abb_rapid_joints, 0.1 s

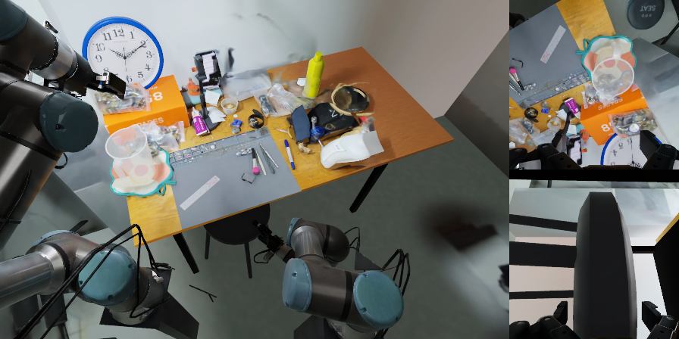R joints 81 50 41 -274 -29 93, 439 -1 -437, 61 79 3, -2 -2 100, 88. L joints 72 -127 111 -102 -82 -15, 367 364 432, 48 -1 -88, 2 100 0, 88. Camera -158 -27 927, 56 3 -83, 7 -100 2
T_ROB_R: MoveAbsJ [81.4,50.3,40.7,-274.2,-28.6,92.8], vmax, fine, tool0;
T_ROB_R: g_MoveTo 87.5;
T_ROB_L: MoveAbsJ [71.8,-127.2,111.4,-101.9,-82.0,-14.9], vmax, fine, tool0;
T_ROB_L: g_MoveTo 87.6;

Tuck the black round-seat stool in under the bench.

T_ROB_R: MoveAbsJ [81.2,50.3,40.8,-274.1,-28.4,93.0], vmax, fine, tool0;
T_ROB_R: g_MoveTo 87.4;
